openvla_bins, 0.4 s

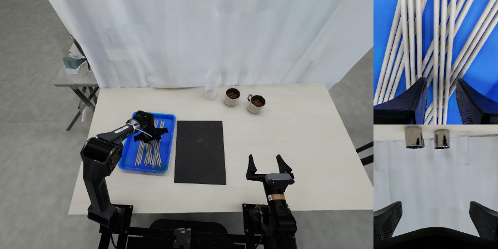R 296 128 714, -1 -81 58, -100 -1 -2, 100. L -170 83 968, 1 49 87, 96 -25 13, 34. Camera 928, -2 -48 -88

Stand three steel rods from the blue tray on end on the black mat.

128 128 128 128 128 128 255 129 130 133 128 128 128 85
